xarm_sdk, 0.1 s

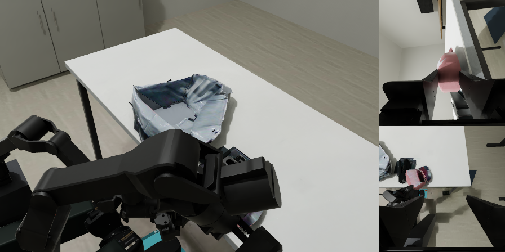R 322 -462 239, 53 2 -85, 1 -100 -2, 86. L 397 -288 50, 81 -59 -3, 3 8 -100, 30. Camera 58 -688 742, 45 62 -64, 81 -59 0
right.set_servo_cartesian([322.4, -461.9, 239.3, -178.8, -31.9, -0.3])
right.set_gripper_position(850)
left.set_servo_cartesian([397.3, -288.3, 50.1, -91.6, 4.9, -126.5])
left.set_gripper_position(295)

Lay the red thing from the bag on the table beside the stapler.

right.set_servo_cartesian([322.4, -461.9, 239.4, -178.8, -32.0, -0.3])
left.set_servo_cartesian([397.4, -288.3, 44.5, -91.7, 4.9, -126.6])
left.set_gripper_position(0)
